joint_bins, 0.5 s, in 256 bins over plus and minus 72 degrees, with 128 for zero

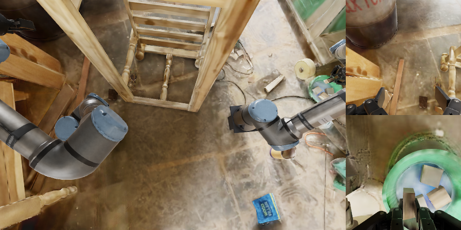R joints -150 -135 -93 -43 90 20, 214 -1104 101, 0 0 -100, -99 -16 0, 22. L joints -45 -54 -110 -85 70 41, 378 522 605, 48 -1 -88, 0 -100 2, 88. Camera -151 -25 1229, 20 -1 -98, -10 -100 -1

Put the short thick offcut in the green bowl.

128 117 129 138 128 128 0 128 128 128 128 128 128 255
